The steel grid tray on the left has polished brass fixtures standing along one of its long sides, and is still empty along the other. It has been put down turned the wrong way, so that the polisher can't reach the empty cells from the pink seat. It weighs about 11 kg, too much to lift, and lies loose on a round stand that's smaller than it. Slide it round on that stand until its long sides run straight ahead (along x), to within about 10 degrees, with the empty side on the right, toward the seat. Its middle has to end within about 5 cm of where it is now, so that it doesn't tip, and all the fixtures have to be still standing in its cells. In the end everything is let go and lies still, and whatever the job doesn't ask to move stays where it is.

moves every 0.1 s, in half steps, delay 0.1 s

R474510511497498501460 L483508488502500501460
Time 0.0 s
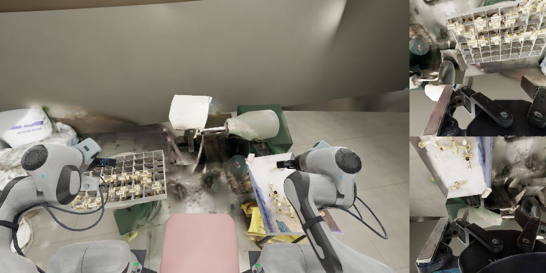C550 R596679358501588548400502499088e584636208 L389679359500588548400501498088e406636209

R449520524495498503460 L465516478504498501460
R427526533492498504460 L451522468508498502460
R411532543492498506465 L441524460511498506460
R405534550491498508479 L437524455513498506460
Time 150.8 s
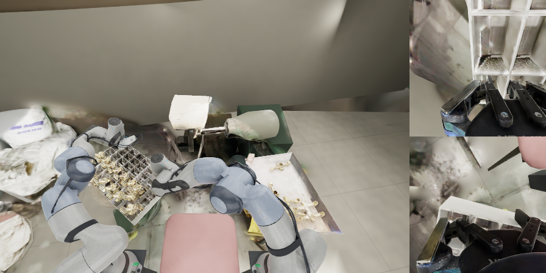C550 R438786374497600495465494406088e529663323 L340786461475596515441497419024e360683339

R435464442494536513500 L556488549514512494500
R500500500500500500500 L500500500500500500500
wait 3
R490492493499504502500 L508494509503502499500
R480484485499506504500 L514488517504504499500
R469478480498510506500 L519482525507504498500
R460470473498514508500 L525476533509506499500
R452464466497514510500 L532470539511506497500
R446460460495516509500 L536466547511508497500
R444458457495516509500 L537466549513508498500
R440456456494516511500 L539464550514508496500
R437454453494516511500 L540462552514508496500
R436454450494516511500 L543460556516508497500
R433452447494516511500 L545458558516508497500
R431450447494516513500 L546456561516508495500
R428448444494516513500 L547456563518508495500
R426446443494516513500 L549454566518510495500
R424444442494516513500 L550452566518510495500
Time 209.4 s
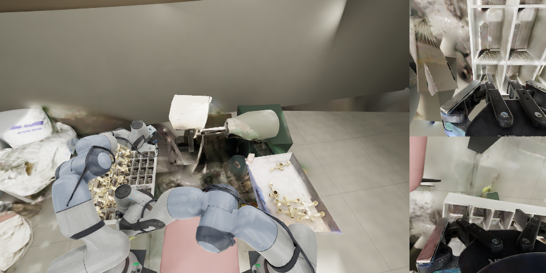C550 R400773328483599498406484470088e515658297 L398781459497597525400500490024e380661342

R620416504 L484372445500502508540e475394433
R626426500 L480382437499502510540e476398430
R621440496 L474396435500500508540
R617452495 L468410435500500508529
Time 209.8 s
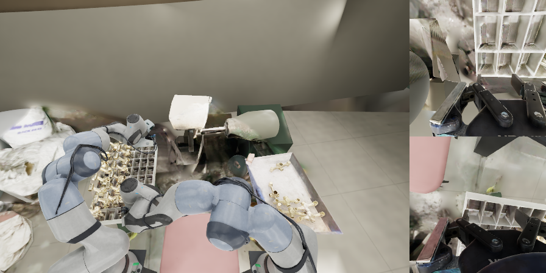C550 R413761329485599498406485470088e523643296 L399764456498597526400500491065e376651336

R613458496 L466420435498500508517
R604462497 L470426436498500508505
R580470498 L478442445498500508500
R570474499 L479450445496502505500
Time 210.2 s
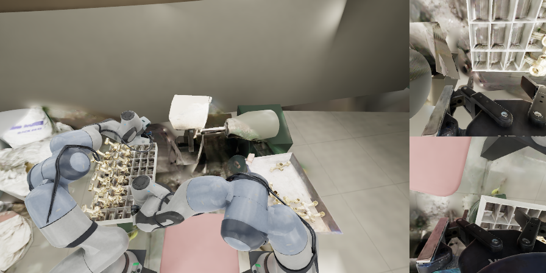C550 R428755329486599498406486470088e533632294 L395752451496596527400499490088e374642329

R559478498 L483458448496500505500
R552480500 L482460450
R548482500 L482464452496502505500
R541482502 L482466457495502503500
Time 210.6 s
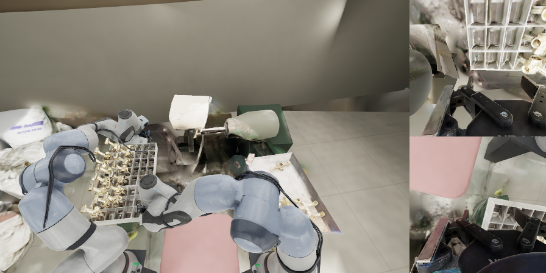C550 R434753328486599497406486470088e538627293 L394748448496596527401499490088e374638325

R535482503 L484470459495502503500
R530484503 L485474462
R529484503 L485476462
R529486503 L487478462496500505500
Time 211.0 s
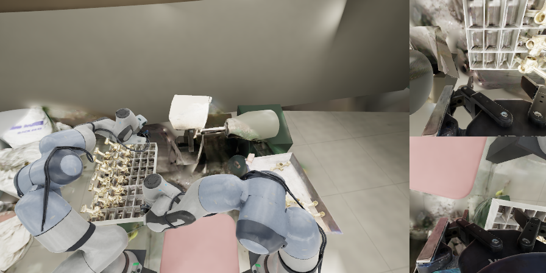C550 R438752328486599497406486470088e541625292 L394745446497596527400499490088e373636323

R526486504 L487478462496500505500
R520488504 L488480465496500505500
R515488505 L487484467
R511490504 L489486469
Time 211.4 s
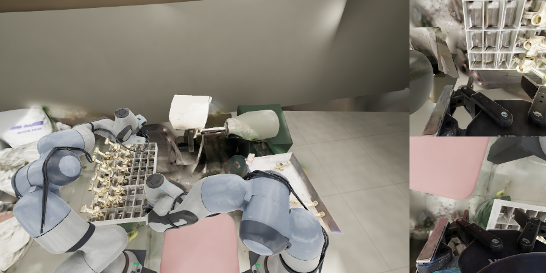C550 R441751328486599497406486470088e542624291 L393743445496596527400499490088e374634322

R507492504 L488490471
R507492504 L488490473
R506492506 L488490473
R507492504 L488490477
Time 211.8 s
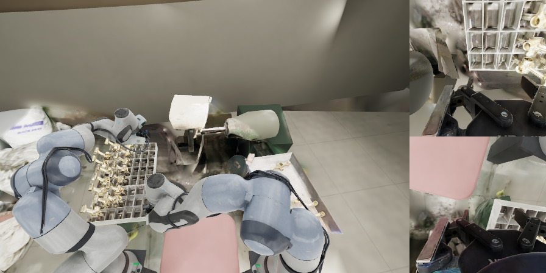C550 R441751328485599497406485470088e543623291 L393743444496596526400499490088e374634321

R507494504 L491490482
R504496501 L493494489
L497498497
hold
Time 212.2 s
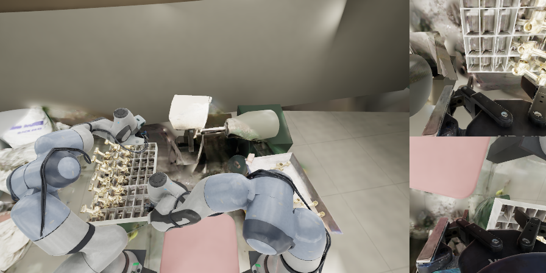C550 R442750329484599498406484470088e544623291 L392741441494597525401497491088e375631319

L498506506
L500506506
L502504507
L504504508
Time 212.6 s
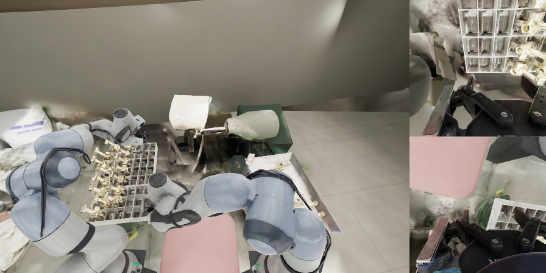C550 R442749329484599498406484470088e544622291 L391741441494597525401496490088e376631318

L506504508
L506504508
L504502508
L504502508
L501502509
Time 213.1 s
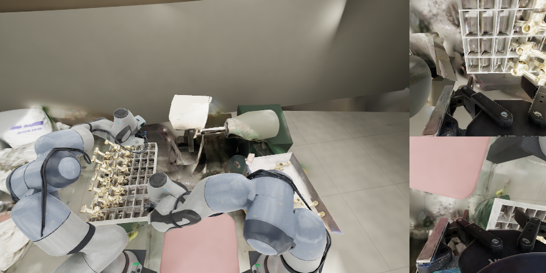C550 R442749329484599498406484470088e544622291 L392741441494597525401496491088e376631319

L501502509
L500502508
L500502506
L501500504
hold
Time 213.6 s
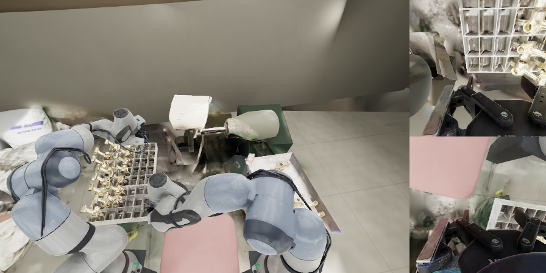C550 R442749329484599498406484470088e544622291 L392742441494597525401497490088e376631319

hold
hold
hold
hold
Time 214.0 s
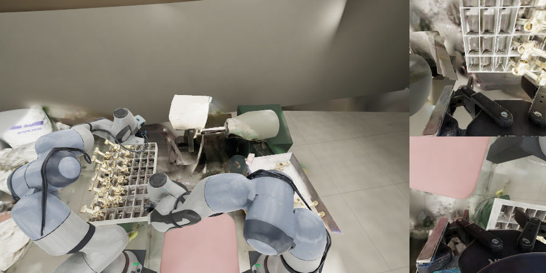C550 R442749329484599498406484470088e544622291 L392742442495597525401497490088e375631319

hold
hold
hold
hold
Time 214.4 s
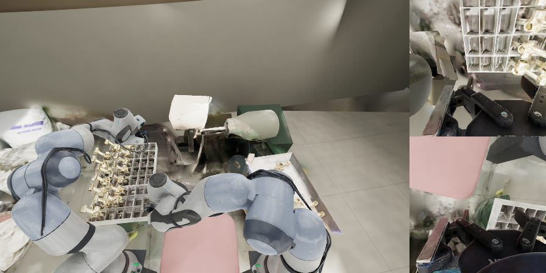C550 R442749329484599498406484470088e544622291 L392742442495597525401497490088e375631319

hold
hold
hold
hold
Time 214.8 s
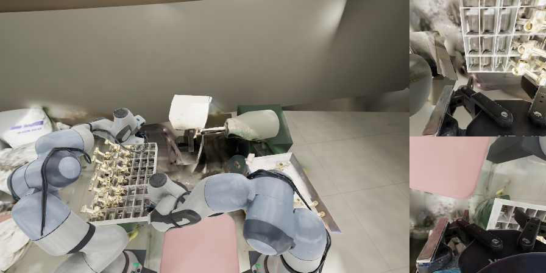C550 R442750329485599498406485470088e544622291 L392742442495597525401497490088e375631319

done
